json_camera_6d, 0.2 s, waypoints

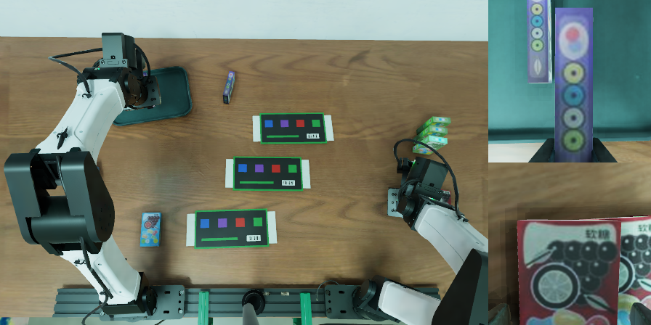R 428 100 787, 49 6 87, 87 2 -49, 59. L -250 -168 786, -6 -13 99, 99 -17 3, 16. Camera 799, 1 -33 -94
{"right": {"position": [0.428, 0.100, 0.787], "rotation": [0.043, -0.998, 0.043, 0.872, 0.017, -0.489], "gripper": 0.059}, "left": {"position": [-0.250, -0.168, 0.786], "rotation": [-0.161, -0.977, -0.138, 0.985, -0.167, 0.034], "gripper": 0.016}}

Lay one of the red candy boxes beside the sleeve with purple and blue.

{"right": {"position": [0.426, 0.104, 0.789], "rotation": [0.046, -0.997, 0.057, 0.874, 0.013, -0.486], "gripper": 0.058}, "left": {"position": [-0.245, -0.129, 0.773], "rotation": [-0.188, -0.974, -0.128, 0.982, -0.182, -0.058], "gripper": 0.014}}
